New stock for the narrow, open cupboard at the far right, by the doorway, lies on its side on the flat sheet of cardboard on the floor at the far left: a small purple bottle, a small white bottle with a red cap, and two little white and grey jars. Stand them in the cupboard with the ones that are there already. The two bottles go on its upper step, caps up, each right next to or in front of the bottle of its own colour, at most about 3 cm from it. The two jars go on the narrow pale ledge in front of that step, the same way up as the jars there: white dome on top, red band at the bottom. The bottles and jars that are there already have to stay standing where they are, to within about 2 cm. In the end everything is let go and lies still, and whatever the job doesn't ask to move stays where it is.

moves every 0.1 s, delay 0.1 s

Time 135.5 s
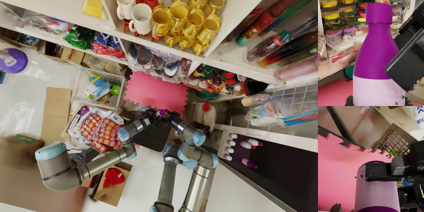C586 R513735255441567545420458457074 L513743256580542543547501412046

L504492496
L502495497
L500497499
L500497499
L500498499
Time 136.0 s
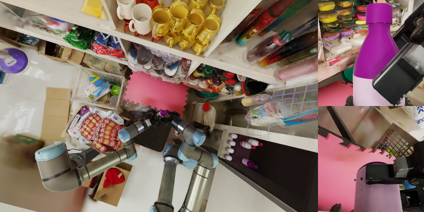C586 R513735255441567545420458457074 L515742254580542543547501412046

hold
hold
R500500500500500500460
R500499500500500500460
R500499500500500500460
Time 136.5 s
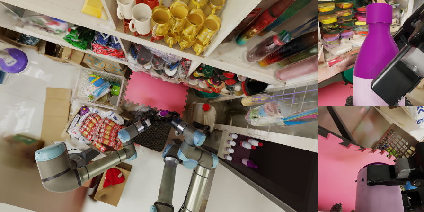C586 R513735255441567545420458457065 L515741254580541543547501412046

R500499500500500500460
R500500500500500500460
R500500500500500500460
R500500500500500500460 L500500500500500499529
L500500500500500499529
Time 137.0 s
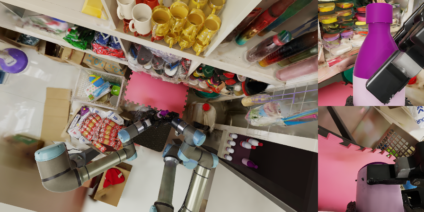C586 R513734255441567545420458457047 L515741254580541543547501412046

L500500500500500500529
L500502500499500501521
L500501501500500500510
hold
hold
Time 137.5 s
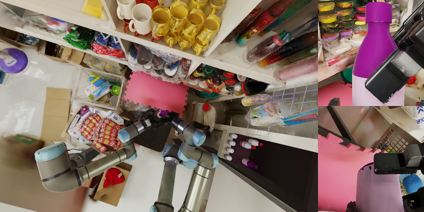C586 R513734255441567545420458457047 L515741254580541543547500412076

L500502501
hold
hold
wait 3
R505501502499502499490
R520505508497507497490
